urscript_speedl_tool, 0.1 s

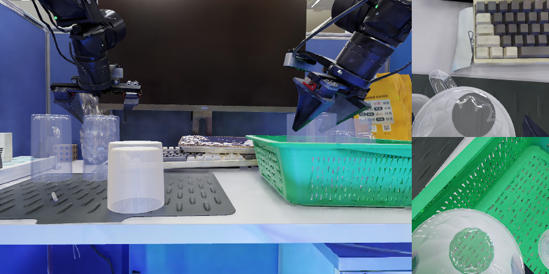R 175 -5 423, -37 79 48, 80 1 60, 75. L -224 -14 564, -9 78 61, 99 1 14, 87. Camera 119, 0 4 100, 100 -1 0

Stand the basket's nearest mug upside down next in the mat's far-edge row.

speedl(in_tool([0.127, -0.003, -0.154, 0.00, 0.00, 0.00]), a=5) # right
rq_move(89) # right
speedl(in_tool([0.020, 0.013, -0.147, -0.14, 0.01, -0.10]), a=5) # left
rq_move(0) # left
